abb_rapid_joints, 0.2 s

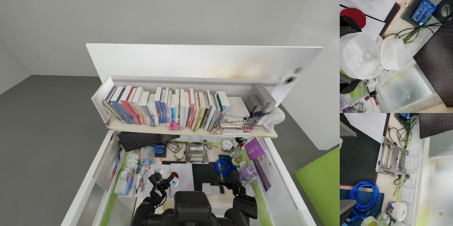R joints 23 -11 -27 -151 0 69 42, 358 -325 222, 78 23 -58, 27 -96 -1, 107. L joints 34 16 -5 -136 65 25 12, 352 100 181, 83 -46 -31, -4 -62 78, 68. Camera -47 80 1322, 70 4 -71, 4 -100 -1
T_ROB_R: MoveAbsJ [22.8,-11.2,-26.9,-151.1,0.4,69.3,41.7], vmax, fine, tool0;
T_ROB_R: g_MoveTo 106.6;
T_ROB_L: MoveAbsJ [33.9,15.6,-4.6,-135.7,65.3,25.2,12.3], vmax, fine, tool0;
T_ROB_L: g_MoveTo 67.8;

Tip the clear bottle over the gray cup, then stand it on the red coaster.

T_ROB_L: MoveAbsJ [34.1,16.0,-1.6,-134.1,76.8,24.5,13.7], vmax, fine, tool0;
T_ROB_L: g_MoveTo 27.3;
